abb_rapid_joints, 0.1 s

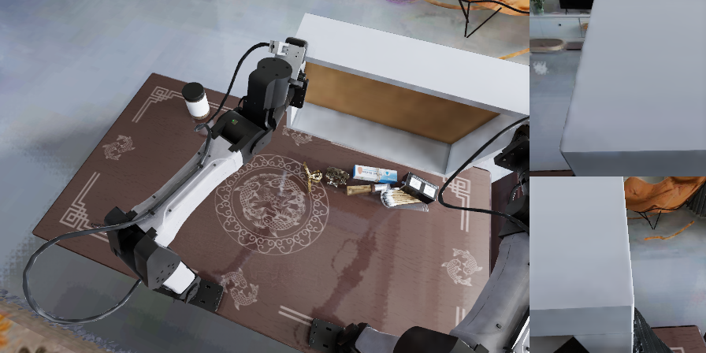R joints -25 92 95 -17 -20 -1, 473 -389 404, 97 -8 -23, -10 -99 -7, 16. L joints -21 96 96 -11 -16 -4, 509 88 401, 98 -8 -19, -8 -100 1, 14. Camera 41 12 828, 40 13 -91, 30 -95 0
T_ROB_R: MoveAbsJ [-25.4,91.7,94.6,-17.2,-20.1,-1.3], vmax, fine, tool0;
T_ROB_R: g_MoveTo 16.1;
T_ROB_L: MoveAbsJ [-20.9,95.7,95.6,-10.8,-16.3,-3.6], vmax, fine, tool0;
T_ROB_L: g_MoveTo 14.2;

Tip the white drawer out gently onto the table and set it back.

T_ROB_R: MoveAbsJ [-17.6,89.5,100.9,-40.0,-11.2,-4.9], vmax, fine, tool0;
T_ROB_R: g_MoveTo 0.0;
T_ROB_L: MoveAbsJ [-13.5,93.6,105.0,-39.2,-7.3,-3.0], vmax, fine, tool0;
T_ROB_L: g_MoveTo 0.0;
